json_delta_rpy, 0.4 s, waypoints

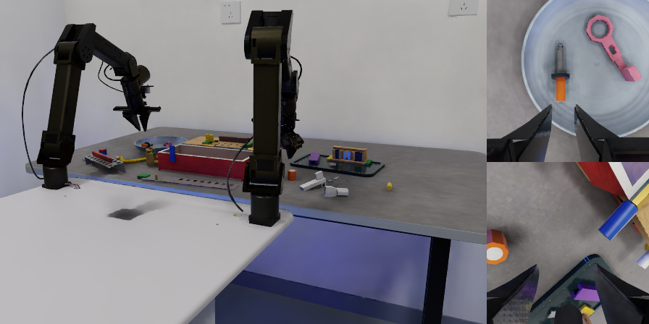R 365 -226 77, 45 13 -88, 64 65 41, 49. L 443 350 88, 33 6 -94, 17 -98 0, 20. Camera -817 -631 371, 88 40 -26, 41 -91 -1

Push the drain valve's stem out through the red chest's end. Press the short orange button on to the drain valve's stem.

{"right": {"position": {"x": -60.5, "y": -20.8, "z": -1.2}, "rotation": {"roll": -28.1, "pitch": 4.2, "yaw": 10.9}, "grip": 0.59}, "left": {"rotation": {"roll": 0.0, "pitch": 0.0, "yaw": -0.1}, "grip": 0.24}}
